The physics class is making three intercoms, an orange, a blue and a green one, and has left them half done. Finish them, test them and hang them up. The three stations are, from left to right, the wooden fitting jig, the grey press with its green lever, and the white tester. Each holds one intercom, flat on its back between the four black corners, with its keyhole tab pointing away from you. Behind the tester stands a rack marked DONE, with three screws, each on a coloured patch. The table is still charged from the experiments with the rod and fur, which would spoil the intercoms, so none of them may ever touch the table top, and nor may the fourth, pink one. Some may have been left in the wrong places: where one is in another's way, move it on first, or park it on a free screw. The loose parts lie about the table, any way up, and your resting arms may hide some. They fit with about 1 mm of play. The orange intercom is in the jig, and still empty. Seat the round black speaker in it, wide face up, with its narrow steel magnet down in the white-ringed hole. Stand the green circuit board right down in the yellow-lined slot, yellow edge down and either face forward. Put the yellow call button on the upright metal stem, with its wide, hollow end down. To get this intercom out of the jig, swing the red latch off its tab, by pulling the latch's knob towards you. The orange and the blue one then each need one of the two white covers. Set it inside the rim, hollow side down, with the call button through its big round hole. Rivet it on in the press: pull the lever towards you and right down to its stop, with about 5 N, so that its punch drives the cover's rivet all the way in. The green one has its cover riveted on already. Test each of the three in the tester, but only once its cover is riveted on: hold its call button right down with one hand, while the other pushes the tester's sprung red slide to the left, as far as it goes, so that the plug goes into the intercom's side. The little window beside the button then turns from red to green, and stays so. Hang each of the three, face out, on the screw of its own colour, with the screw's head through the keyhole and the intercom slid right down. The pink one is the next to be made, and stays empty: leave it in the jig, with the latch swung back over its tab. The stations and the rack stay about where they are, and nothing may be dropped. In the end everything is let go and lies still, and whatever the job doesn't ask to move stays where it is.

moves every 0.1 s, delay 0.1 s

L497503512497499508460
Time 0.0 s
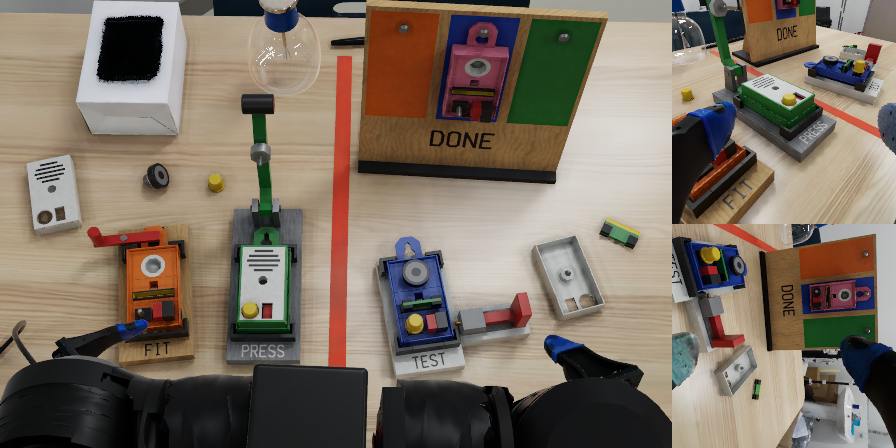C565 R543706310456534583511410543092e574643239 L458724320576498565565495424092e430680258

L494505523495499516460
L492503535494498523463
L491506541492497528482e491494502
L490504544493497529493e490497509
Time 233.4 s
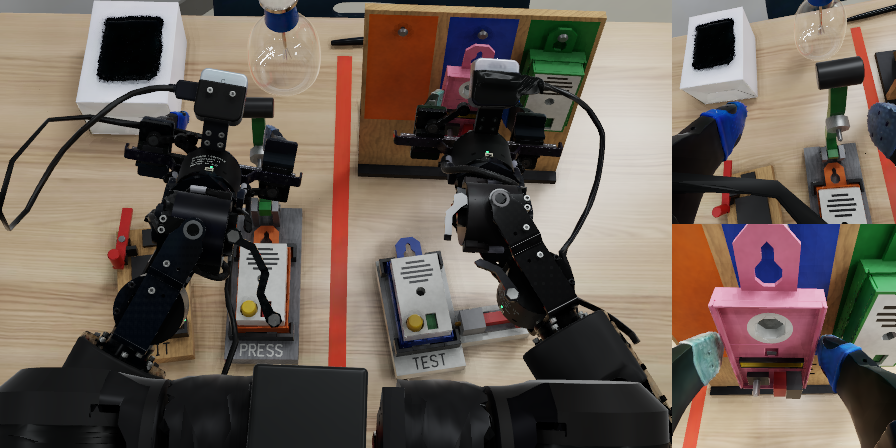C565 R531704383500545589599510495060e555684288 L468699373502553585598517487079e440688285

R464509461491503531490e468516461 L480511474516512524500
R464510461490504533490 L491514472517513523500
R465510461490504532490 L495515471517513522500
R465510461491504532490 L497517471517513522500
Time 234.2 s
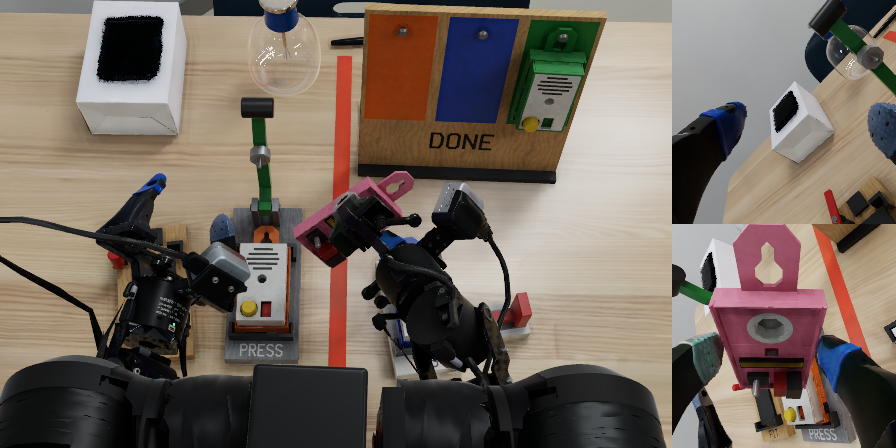C565 R503712354464552578560576477060e537689262 L462703356517505598564576485079e425678263

R497502495499500504490e510499498 L518520465516515517500
Re516501505 L535524466504514507500
L547526469494512498500e528509482
L551519475490510493500e534511480
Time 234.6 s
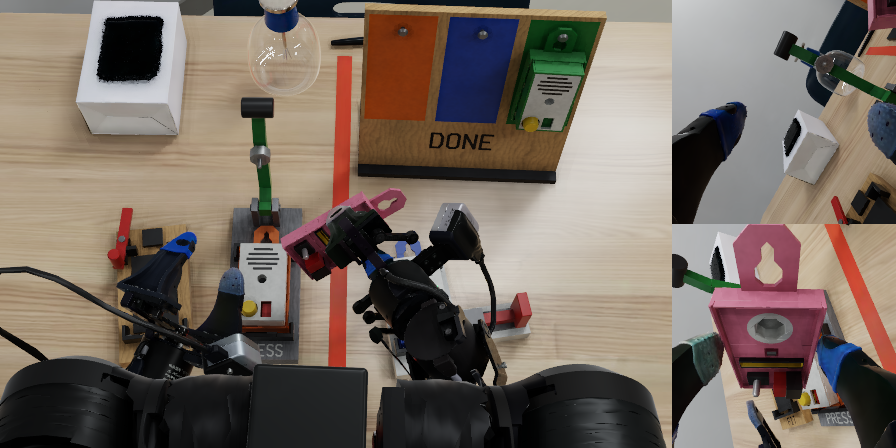C565 R500713350460550577550582473060e538688259 L471710342539492592544589490079e429679259

L544518481488505491500
L533510496493503493500
Re510500504 L524505508496502496500
Re511500504 L512500513e518508503
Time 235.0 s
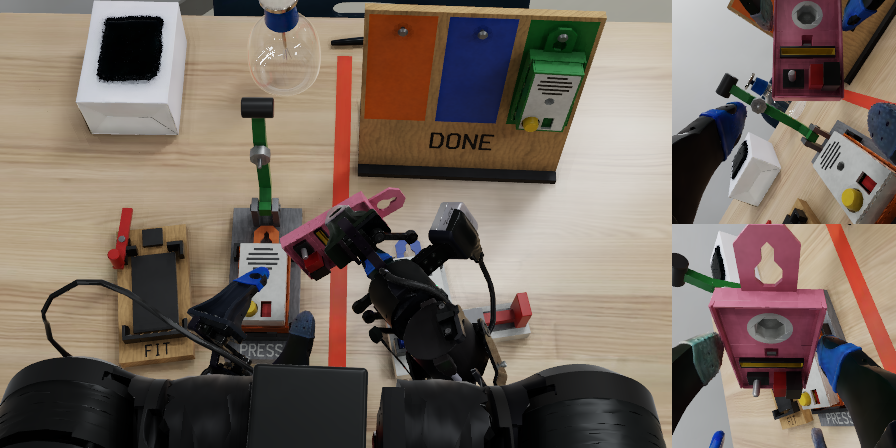C565 R500713350460550577550582473060e538688259 L487717336546500589550582474079e439683254

L507497511e516505500
L502498506
L502500501
hold
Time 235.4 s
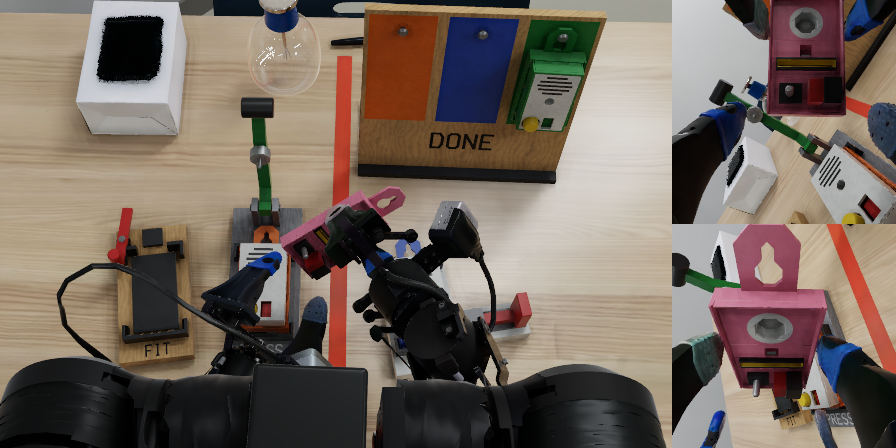C565 R500713350460550577551582474060e540688260 L489716340546500589551582474079e443685255

hold
hold
hold
hold
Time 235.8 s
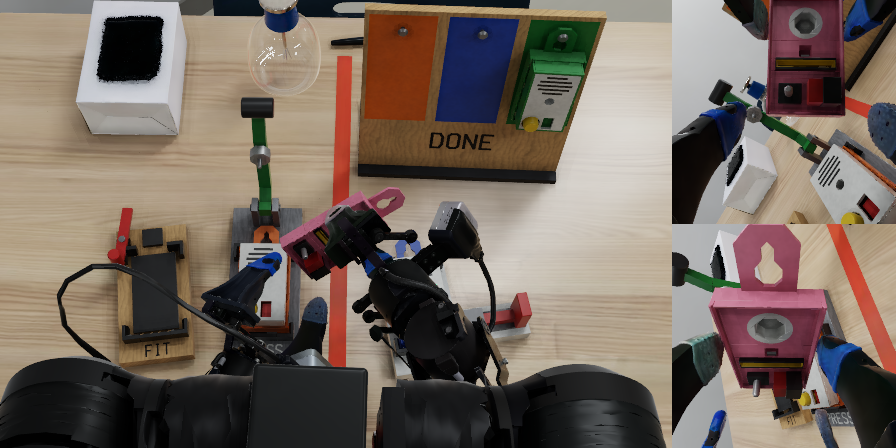C565 R500713350460550577551582473060e541688260 L489716340546500589551582474079e443685255

L505500507
L508500512
L507499512
L506499510
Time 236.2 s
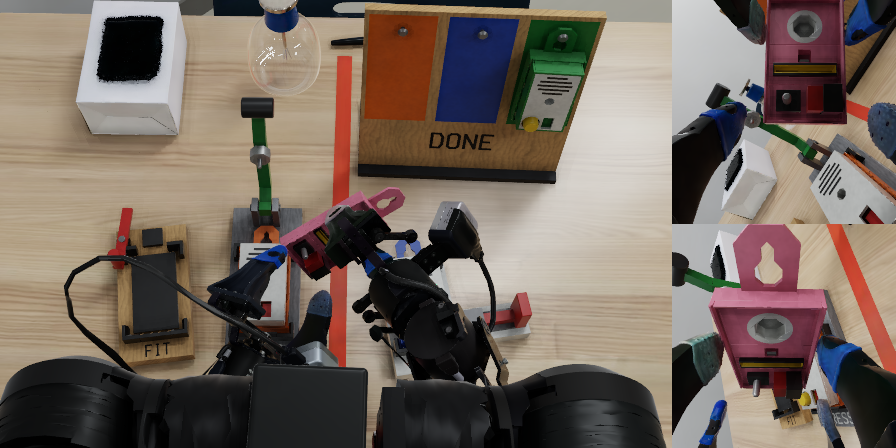C565 R500713350460550577551582473060e541688260 L491717342546499589551582474079e445686257

L506500509
L506499509e509503504
L504499506e507502501
L502499506
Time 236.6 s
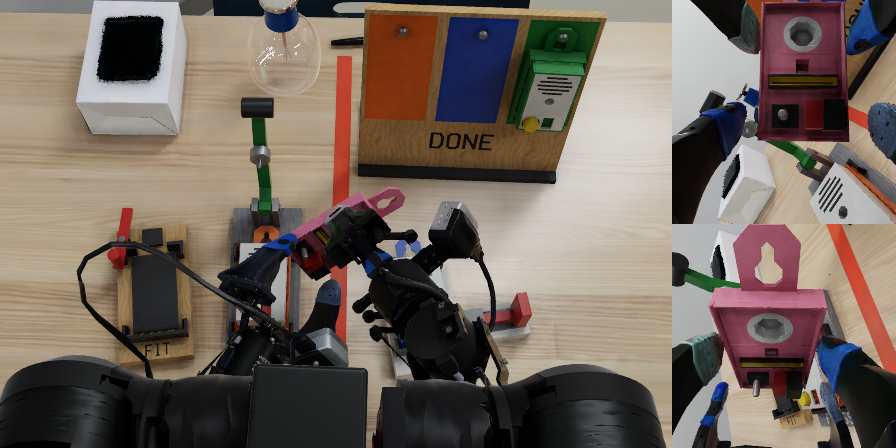C565 R500713350460550577551582473060e541688260 L493717345547500588550582474079e446687259

L503500506
L504499507
L504499507
L503500505500500500460
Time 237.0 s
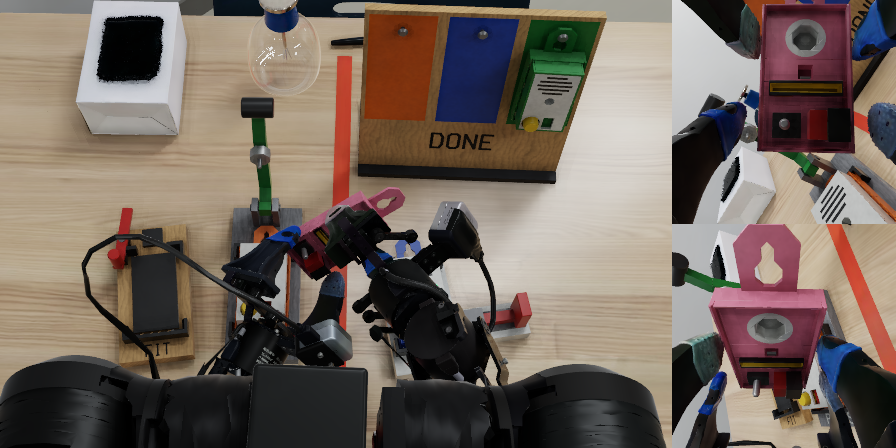C565 R500713350460550577551582473060e541688260 L494716347546499589551582474079e448688260

L501500502500499501460
L500500501499499501460
L500500500500500500460
L500501500500500500460
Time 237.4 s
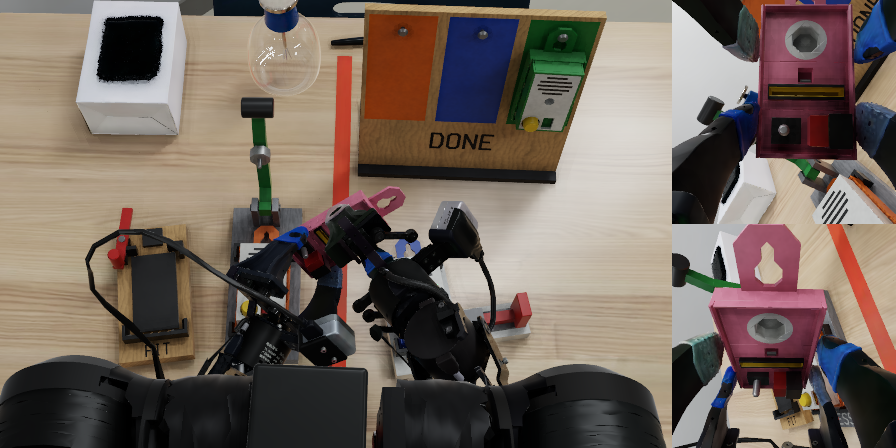C565 R500713350460550577550582473060e541688260 L494716348546500589551582474060e449688261

L500500500500500500460
hold
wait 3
R500500500500500500514
R500500499500500500512
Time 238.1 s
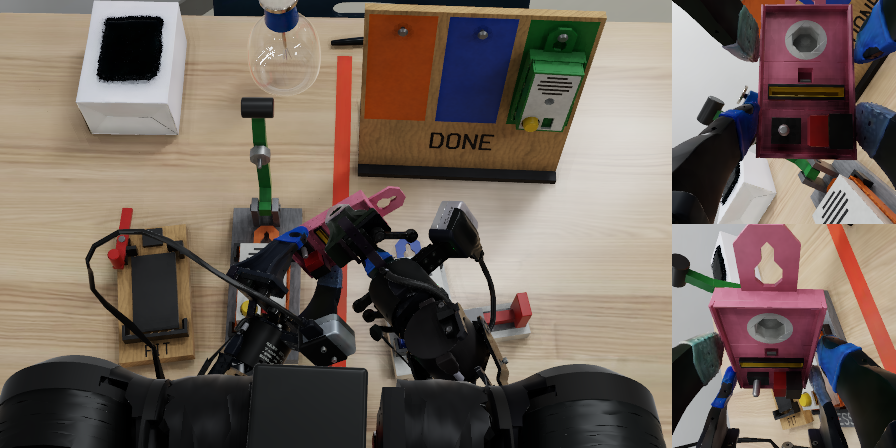C565 R500713350460550577550582473060e541688260 L494716348546500589551582474060e449688261

R500500499500500500510
hold
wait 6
R505495491
R510490482
